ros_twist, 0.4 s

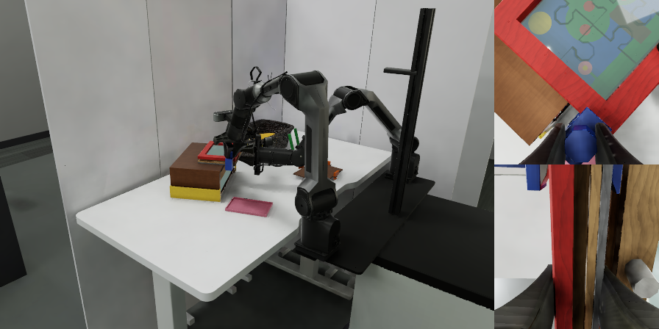R 427 107 123, 87 49 0, 0 0 -100, 26. L 387 191 159, 41 -12 -91, -32 -95 -2, 18. Camera -441 1112 636, 59 -71 -38, -77 -64 1

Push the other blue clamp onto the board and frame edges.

right_twist: {linear: {x: 0.004, y: -0.004, z: 0.001}, angular: {x: 0.00, y: 0.00, z: 0.00}}
right_gripper: {position: 0.000}
left_twist: {linear: {x: 0.021, y: -0.033, z: 0.000}, angular: {x: 0.00, y: 0.00, z: 0.00}}
left_gripper: {position: 0.003}
